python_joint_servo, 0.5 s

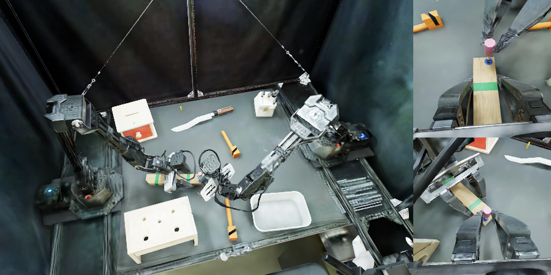R joints 24 37 -7 -65 68 112, -49 71 71, 72 45 -53, 55 -83 3, 13. L joints 3 6 63 22 -35 -8, -27 108 14, -18 -78 -60, -97 23 -1, 42. Camera -510 150 905, 60 -13 -79, -22 -97 -1
right.servo_j([0.419, 0.654, -0.115, -1.135, 1.189, 1.959])
right.gripper.move(0.013)
left.servo_j([0.047, 0.111, 1.104, 0.378, -0.608, -0.134])
left.gripper.move(0.042)

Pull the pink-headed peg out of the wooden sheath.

right.servo_j([0.420, 0.616, -0.125, -1.127, 1.205, 1.930])
right.gripper.move(0.000)
left.gripper.move(0.025)
